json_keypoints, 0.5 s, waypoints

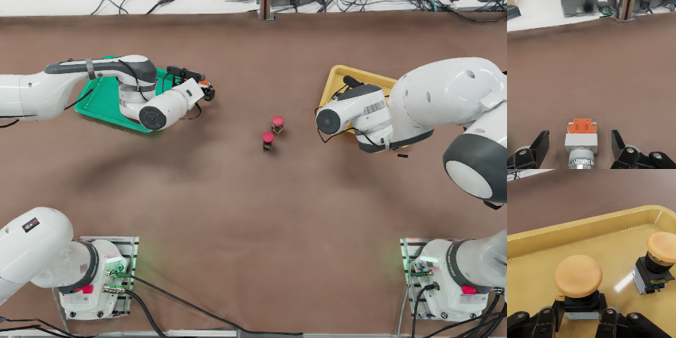R 548 -323 27, 57 -48 -67, -64 -77 0, 37. L 621 236 39, 74 -22 -63, -28 -96 0, 68. Camera -12 32 936, 33 2 -95, 0 -100 -2
{"right": {"points": [479.6, -265.3, 107.0, 566.3, -301.1, 26.9, 529.8, -344.5, 26.9]}, "left": {"points": [532.2, 262.2, 115.0, 608.8, 193.9, 38.7, 633.7, 278.5, 38.9]}}

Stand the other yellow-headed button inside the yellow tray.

{"right": {"points": [483.0, -263.5, 102.5, 558.1, -313.6, 22.8, 545.2, -328.9, 22.8]}, "left": {"points": [542.4, 260.0, 99.4, 617.6, 191.8, 21.7, 642.5, 276.5, 21.6]}}
